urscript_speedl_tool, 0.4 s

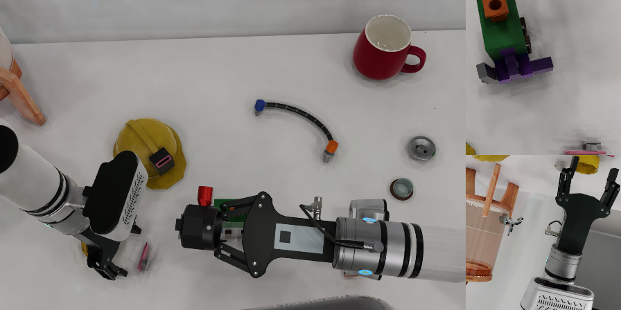R -27 534 165, -99 0 11, -11 27 -96, 18. L -158 735 196, 26 96 -6, -23 0 -97, 59. Camera 775, 0 90 43, 100 0 0

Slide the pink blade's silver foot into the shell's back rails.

speedl(in_tool([0.000, 0.000, 0.000, 0.00, 0.00, 0.00]), a=5) # right
rq_move(236) # right
speedl(in_tool([0.018, 0.000, 0.013, 0.00, 0.00, 0.00]), a=5) # left
rq_move(12) # left
